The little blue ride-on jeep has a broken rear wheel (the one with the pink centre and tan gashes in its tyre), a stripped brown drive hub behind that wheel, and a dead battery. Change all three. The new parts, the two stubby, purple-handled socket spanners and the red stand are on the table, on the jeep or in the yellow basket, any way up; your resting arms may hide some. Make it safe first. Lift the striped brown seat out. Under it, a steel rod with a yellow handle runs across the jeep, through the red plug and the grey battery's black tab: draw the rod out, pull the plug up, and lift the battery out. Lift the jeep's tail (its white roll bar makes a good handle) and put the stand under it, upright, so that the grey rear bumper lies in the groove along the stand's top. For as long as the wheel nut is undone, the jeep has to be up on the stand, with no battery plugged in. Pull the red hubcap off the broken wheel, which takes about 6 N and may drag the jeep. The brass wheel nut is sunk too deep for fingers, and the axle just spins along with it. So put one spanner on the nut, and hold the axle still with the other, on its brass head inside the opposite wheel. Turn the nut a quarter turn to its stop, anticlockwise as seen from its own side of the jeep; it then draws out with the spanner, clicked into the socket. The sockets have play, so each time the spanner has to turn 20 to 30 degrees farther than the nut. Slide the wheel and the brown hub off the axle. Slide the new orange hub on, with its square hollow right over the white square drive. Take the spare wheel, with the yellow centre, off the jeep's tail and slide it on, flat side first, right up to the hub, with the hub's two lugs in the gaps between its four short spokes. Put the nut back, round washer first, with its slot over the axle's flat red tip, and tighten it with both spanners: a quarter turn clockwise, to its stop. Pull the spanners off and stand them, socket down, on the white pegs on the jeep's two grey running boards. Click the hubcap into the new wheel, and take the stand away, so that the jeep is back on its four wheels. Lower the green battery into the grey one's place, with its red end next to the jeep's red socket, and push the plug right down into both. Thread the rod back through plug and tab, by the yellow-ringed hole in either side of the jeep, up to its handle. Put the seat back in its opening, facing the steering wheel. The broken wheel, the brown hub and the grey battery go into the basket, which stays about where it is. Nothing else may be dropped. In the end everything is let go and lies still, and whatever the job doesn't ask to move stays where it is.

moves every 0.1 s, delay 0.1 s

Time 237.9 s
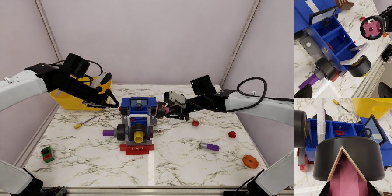C540 R520615371418553522511477597039 L464600361568570521570446453093

R462427520518503521490 L519465513500483489500
R468435520516503519490 L517468512500484490500
R469440520515503518490 L518466513499483488500
R470446520513503518490 L519464514498481486500
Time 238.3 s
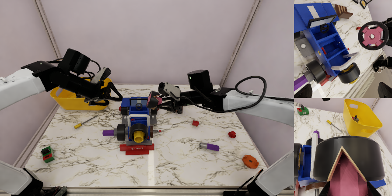C540 R511603373413540528516469594039 L467594362570567527572439466093

R473450518512503517490 L522461515497479484500
R475452516512503516490 L524458516497479482500
R481455514511503514490 L525457517496479480500
R485456512511502513490 L525459518496479480500
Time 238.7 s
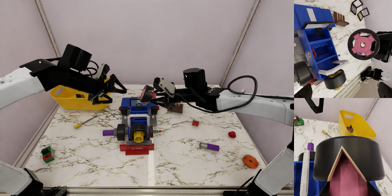C540 R504599376410532531520468593039 L472588363572561534568428485093

R490460511510502511490 L525462518496481480500
R493463509509501509490 L525466518496482481500
R494466508508501508490 L519473517499487485500
R494467507508501508490 L519479518500489488500
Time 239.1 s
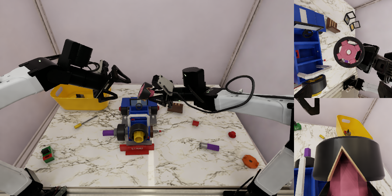C540 R503597377410529532522467592039 L477581364574554540559419500093

R494469507508501508490 L519484518501492490500
R494470506508501507490 L521487517502493491500
R494470506508501507490 L520490517503495493500
R495471506508501507490 L519491516504496494500
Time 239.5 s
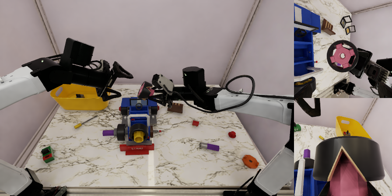C540 R503597377410528532522467592039 L480580366575550543552415508093

R495471506508501507490 L518493517505497496500
R495471506508501507490 L517492515505497496500
R495471506507501507490 L517492514506498497500
R495471506507501507490 L515490513506498496500
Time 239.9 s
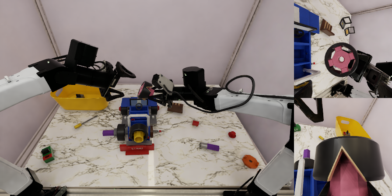C540 R503597377410528532522467592039 L482581367575550543551415510093

R495471506507501507490 L514489512506498496500
R495471506508501507490 L512489512506498497500
R495471506508500507490 L512490511506498497500
R495473505507500506490 L512491511506499497500
